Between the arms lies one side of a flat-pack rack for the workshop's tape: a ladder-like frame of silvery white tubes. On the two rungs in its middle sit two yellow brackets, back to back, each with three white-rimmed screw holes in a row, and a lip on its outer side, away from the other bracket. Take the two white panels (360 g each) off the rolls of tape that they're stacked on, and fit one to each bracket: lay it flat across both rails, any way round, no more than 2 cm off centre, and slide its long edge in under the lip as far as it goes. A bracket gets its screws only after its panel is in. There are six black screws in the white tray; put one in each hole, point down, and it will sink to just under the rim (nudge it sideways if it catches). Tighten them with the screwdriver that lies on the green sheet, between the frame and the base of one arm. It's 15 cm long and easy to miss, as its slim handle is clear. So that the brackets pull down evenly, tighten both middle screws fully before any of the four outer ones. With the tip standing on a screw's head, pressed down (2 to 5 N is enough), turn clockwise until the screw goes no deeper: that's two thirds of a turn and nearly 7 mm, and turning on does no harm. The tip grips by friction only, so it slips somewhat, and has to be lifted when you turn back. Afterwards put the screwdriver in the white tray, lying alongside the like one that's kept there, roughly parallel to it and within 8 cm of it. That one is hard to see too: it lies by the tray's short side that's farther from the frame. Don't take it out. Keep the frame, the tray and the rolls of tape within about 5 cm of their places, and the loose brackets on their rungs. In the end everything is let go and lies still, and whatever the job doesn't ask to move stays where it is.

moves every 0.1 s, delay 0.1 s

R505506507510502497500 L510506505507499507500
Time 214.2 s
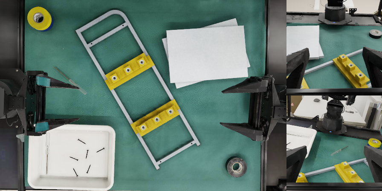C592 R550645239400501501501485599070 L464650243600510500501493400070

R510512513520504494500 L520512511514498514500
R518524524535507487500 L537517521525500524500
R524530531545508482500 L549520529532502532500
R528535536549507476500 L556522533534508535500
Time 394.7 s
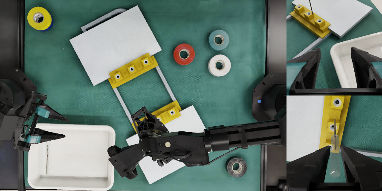C592 R512679222502600502434500575009 L450672225588538472470500405039

R483494492498437502491
R486493493498436502491
R489493494498436501491
R492495496498437501491
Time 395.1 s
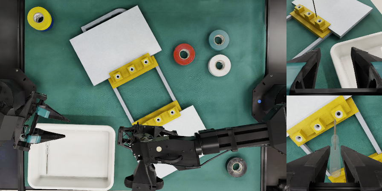C592 R507679222501600501401502490009 L450672225588538472470500405039

R495497497498438502491
R496498498498438502491
R497499498498438501491
R499500498498438501491
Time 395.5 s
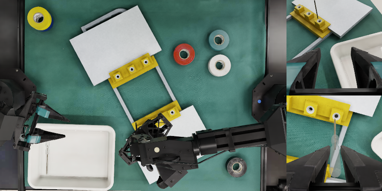C592 R505680222500600501432501426009 L450672225588538472470500405039

R499502499498438500491
R500502499499461501491
R500503499499485501491
R499503500500497501491
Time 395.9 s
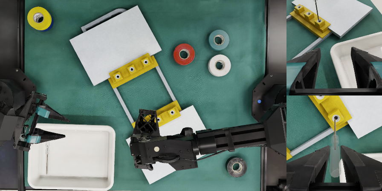C592 R505681222500600500489500401010 L450672225588538472470500405039

R499502500
hold
hold
hold
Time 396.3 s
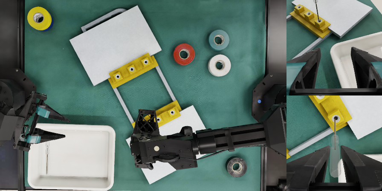C592 R504682222500600500490500400010 L450672225588538472470500405039

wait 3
R501500498
R501500498500524501491
R501500498500547501491
R501499499500560501491
R500499498500562501491
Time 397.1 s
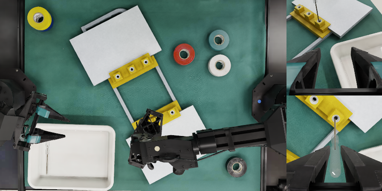C592 R505682222499600500454500411010 L450672225588538472470500405039

R500499498500562501491
R500499498500562501491
R500499498500562501491
R500501498500563501491
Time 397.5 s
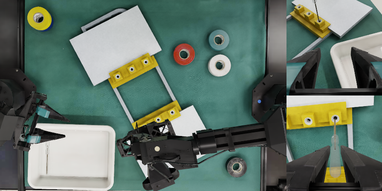C592 R506683221499600501403500474010 L450672225588538472470500405039

R499502498500563501491
R499502498500562501491
R499502498500562501491
R498502499500563501491
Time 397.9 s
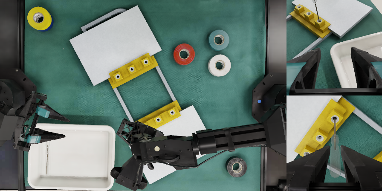C592 R507683220500600501422499562010 L450672225588538472470500405039

R498503499500563501491
R498503498500563501491
R498503499500563501491
R498504499500563501491
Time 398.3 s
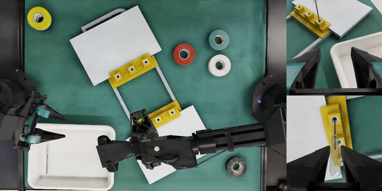C592 R506683219501600501483499599010 L450672225588538472470500405039

R498503499501562501491
R498502499500562501491
R499503500500562501491
R499503500500563501491
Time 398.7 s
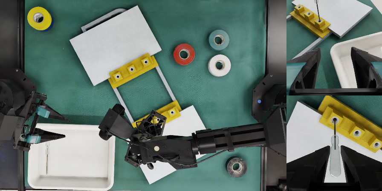C592 R505684219501600500569499573009 L450672225588538472470500405039

R498503500500563501491
R498502500500563500491
R498500501500563501491
R499500501501563500491
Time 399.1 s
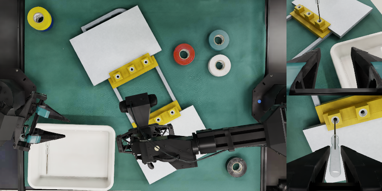C592 R504684219501600499600499509009 L450672225588538472470500405039

R499500502501563500491
R499500501501563500491
R499499501501563500491
R499499502501563501491
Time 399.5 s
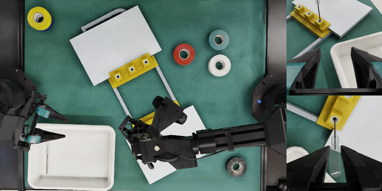C592 R504684220500600499573499432009 L450672225588538472470500405039

R499499501501539501491
R499500502500515500491
R499499501
R500500501
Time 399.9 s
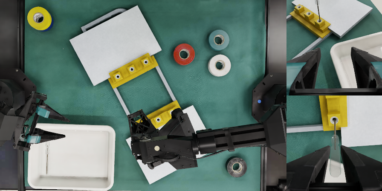C592 R504684220500600499538499407009 L450672225588538472470500405039

R500500500
R500500500
hold
hold
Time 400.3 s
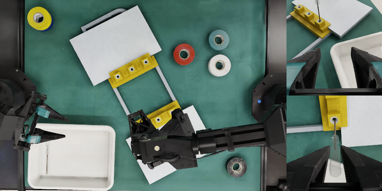C592 R504684220500600499537499407010 L450672225588538472470500405039

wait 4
R500494501 L511502502500497501500
R500488500 L523503506500495502500
R500476500 L544505512501491501500
R498466500 L561504518501488499500
R510466510500502502491 L570504520500488495500
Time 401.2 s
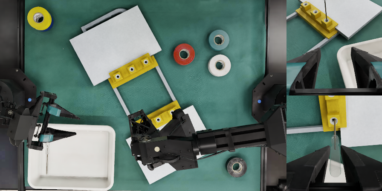C592 R505681221502600499537498407009 L460675227589542480478500402039

R523471521500505502491 L573504520501490492500
R535474533500508503491 L573503519500492488500
R542478541500510503491 L573503519499492486500
R546482543500510503491 L573501520498493482500
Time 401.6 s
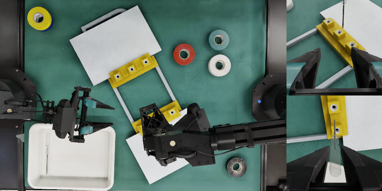C592 R516673229502600499530498405009 L488680234594533493492501400039

R547484542500510502491 L573500520498494480500
R539487535500508502491 L570499520497495478500
R530489528500507501491 L569498519497496476500
R517494515500503501491 L556495513498497482500
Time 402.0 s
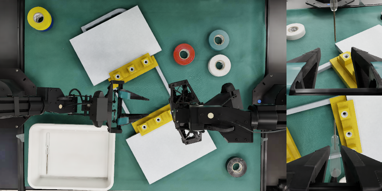C592 R529670240501600499520498402009 L511684240599514498498500400039

R507496507 L545491508499498489500
R501497502 L538487502500500494500
R500497502 L535486501500500496500
R500496501 L528486502500500497500
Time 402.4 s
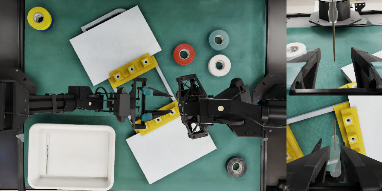C592 R532669243501600498518498402009 L529686241600503499499499400039

R500496502 L522487503
R500497501 L512487503
R499498501 L506486503499499497500
L502485503499499497500
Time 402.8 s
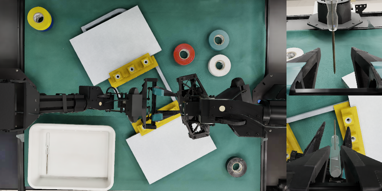C592 R532669243500600498519498402009 L534686241600503499499500400039

L501485502
L501484502500500497500
L501485501
L501486502
L501485502
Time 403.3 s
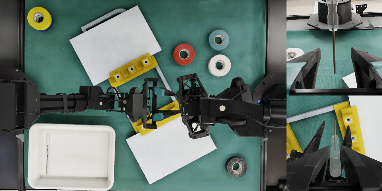C592 R532669243500600498519499402009 L534686241600503499499499400039

L500489501
L500492500
L500496500
hold
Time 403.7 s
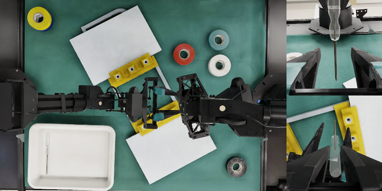C592 R532669243500600498519499402009 L534683242600501499499499400039

hold
hold
L500499500500500500461
L500499501500500500461
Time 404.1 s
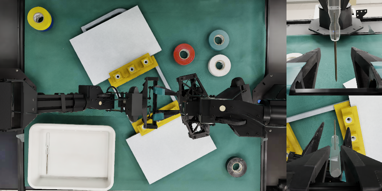C592 R532668243500600499519499402009 L534683242600501499499499400033

L500500500500500500475
L500500500500500500494
hold
hold
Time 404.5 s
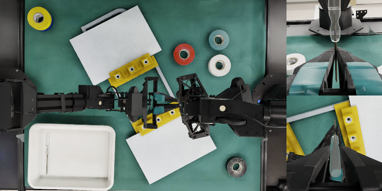C592 R532668243500600499519499402009 L534683242600501499499499400002

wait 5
R500500500500500500531
R501500500500500500531
R500501500500500500523
R500501500500500500505
hold
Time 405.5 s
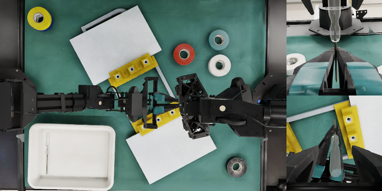C592 R532668243500600499519499402039 L534683242600501499499499400002

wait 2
R504491500
R506481500
R521471500 L490500499
R534467499 L480500500
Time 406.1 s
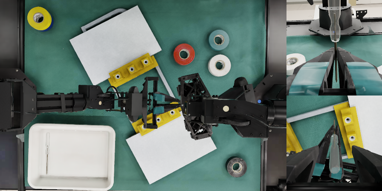C592 R534665243500600499519499402039 L534683242600501499499499400002

R551472500 L461503498501500503499
R562481499 L447506496502501506499
R556488499 L434511483509505517499
R545493499 L427516473515508528499
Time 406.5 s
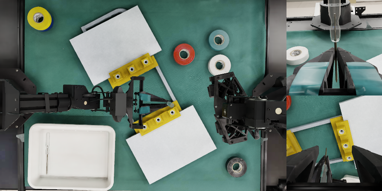C592 R553653243497600499519499402039 L518682242600507499499502400002

R525500499 L422520462520514533499
R512503499 L419524458521517534499
R504506499500500497500 L417527462522520533499
R502506499500500497500 L416527462522523532499
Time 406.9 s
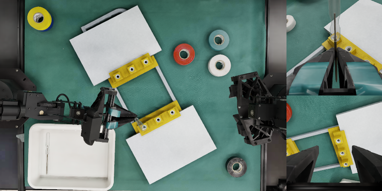C592 R559652242497600499519499402039 L495683230591539489479521404002

R501506499 L417527464523527530499
R501506499 L416527464525530530499
R500505499 L417527463525534532499
R500503499 L417527465525536533499
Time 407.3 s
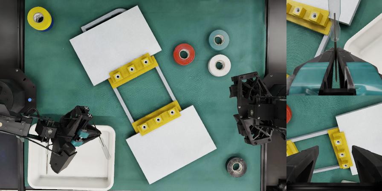C592 R560653242498600499519499402039 L463687216562575478435533431002

R500502499 L424521467526538532499
L430517470527538532499
L439519475527536530499
L447522479526533528499
